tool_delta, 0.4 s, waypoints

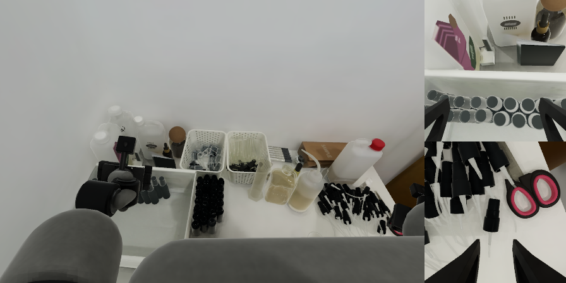R 556 624 244, 14 96 26, 88 0 -48, 33. L -241 521 368, -16 66 74, 98 21 2, 89. Base. Camera 696, 1 73 69, 100 -1 0

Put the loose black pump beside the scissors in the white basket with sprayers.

R493495527496493513501 L500500500501499500500 B499499500
